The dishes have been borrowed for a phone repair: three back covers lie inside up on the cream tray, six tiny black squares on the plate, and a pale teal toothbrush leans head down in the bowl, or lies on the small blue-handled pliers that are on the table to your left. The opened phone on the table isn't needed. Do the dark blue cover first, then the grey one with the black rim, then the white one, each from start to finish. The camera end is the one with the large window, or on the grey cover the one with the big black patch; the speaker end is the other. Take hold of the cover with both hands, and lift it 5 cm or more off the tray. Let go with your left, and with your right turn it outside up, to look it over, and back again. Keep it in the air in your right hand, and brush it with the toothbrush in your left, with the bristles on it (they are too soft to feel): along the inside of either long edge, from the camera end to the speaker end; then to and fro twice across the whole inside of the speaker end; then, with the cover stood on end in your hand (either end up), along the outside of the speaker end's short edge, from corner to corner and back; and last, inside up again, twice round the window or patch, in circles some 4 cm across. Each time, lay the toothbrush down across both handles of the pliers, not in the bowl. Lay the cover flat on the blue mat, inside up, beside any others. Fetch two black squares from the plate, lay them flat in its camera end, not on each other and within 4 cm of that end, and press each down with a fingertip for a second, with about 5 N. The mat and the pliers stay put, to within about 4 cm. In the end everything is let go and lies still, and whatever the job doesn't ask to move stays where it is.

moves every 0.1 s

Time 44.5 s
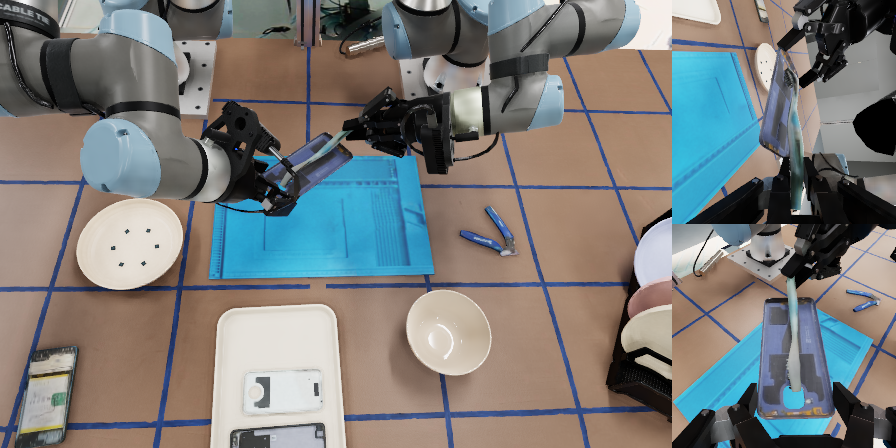C561 R489654352548577543567499426076 L514647375408538511465409522016

L483492460
L467492479
L455492497
L466484518
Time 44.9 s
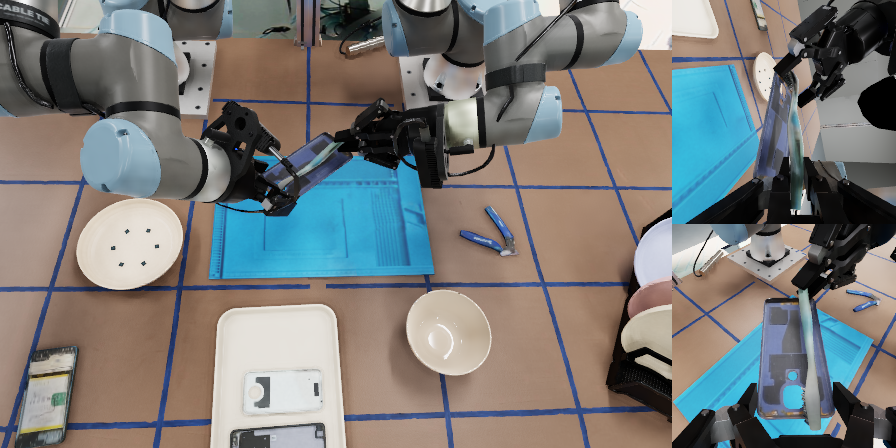C561 R489654352548577543567499426076 L508645368408538511465409522016

L479475532
L500475530
L517477523
L515486513
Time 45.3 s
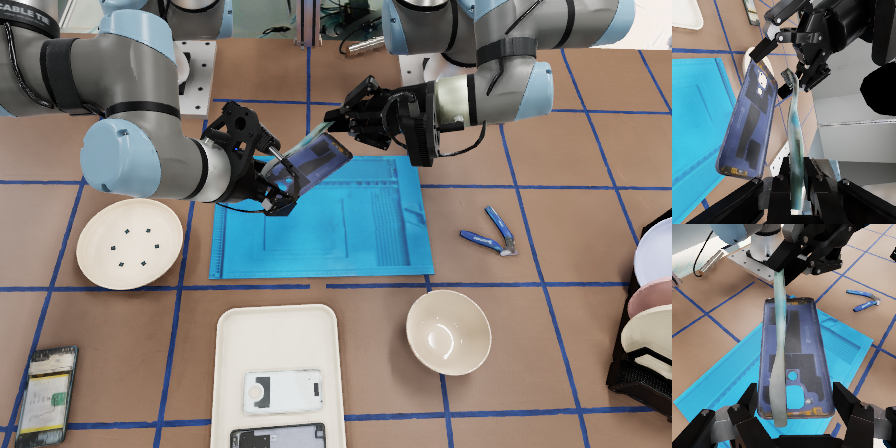C561 R489654352548577543567499426076 L506639374408538511465409522016

L509494505
L503498501
hold
hold
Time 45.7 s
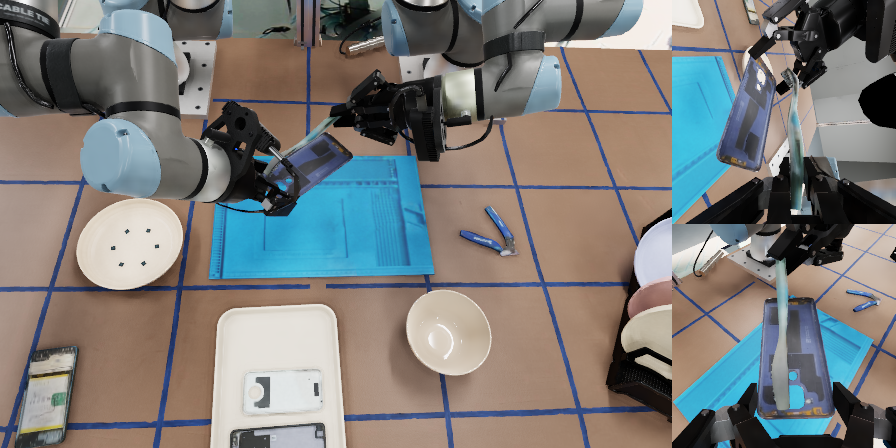C561 R489654352548577543567499426076 L507638375408538511465409522016

hold
L508500499498500498490
L517500498495500496490
L543505496488500491490
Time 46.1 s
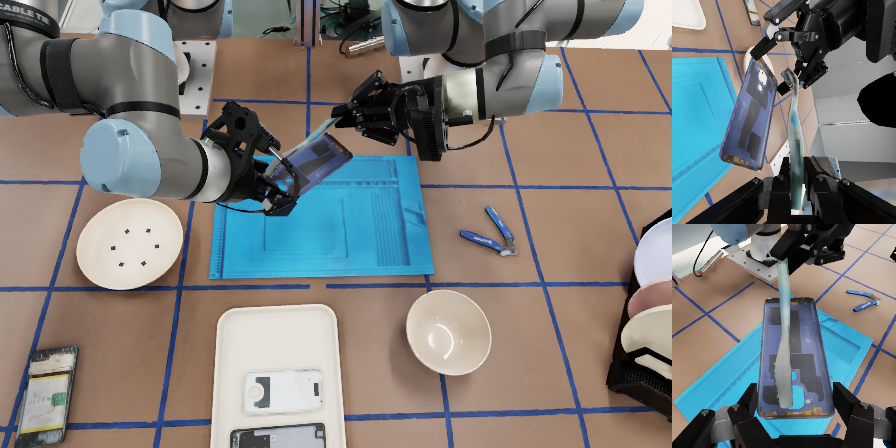C561 R489654352548577543567499426076 L509638375409539511464410523016

L566509493482501487490
R498503503500502500490 L592523491475501482490
R497507507500504500490 L611536489470502478490
R493517517500510500490 L623554489466502475490
